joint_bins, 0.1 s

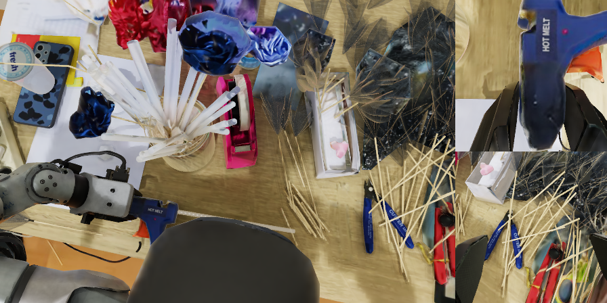R joints 22 -52 -62 -11 30 34 83, 179 -333 185, 67 45 -58, 54 -84 -3, 82. L joints -14 111 -57 -18 -35 -26 -34, 122 190 46, 1 -61 -79, -100 -3 2, 32. Camera 108 21 708, 21 5 -98, 23 -97 0

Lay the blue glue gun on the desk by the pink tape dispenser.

128 128 128 128 128 128 128 255 128 128 129 122 129 133 131 51
